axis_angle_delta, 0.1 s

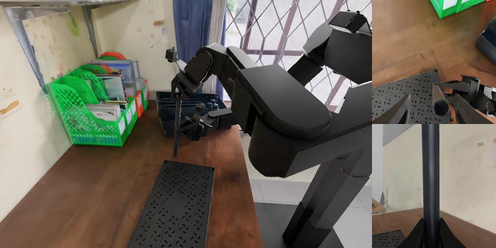R 545 20 245, 57 74 36, 77 -63 8, 16. L 540 35 394, 55 -25 -80, -41 -91 0, 46. Camera 462 603 663, 8 -83 -55, -100 -9 0

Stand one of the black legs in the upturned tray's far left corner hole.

right position: 0.1 -0.3 0.1; rotation: -0.02 -0.04 -1.00 0.5; gripper: 0.0
left position: 0.0 -0.1 0.1; rotation: -0.36 0.93 -0.10 0.5; gripper: 4.6
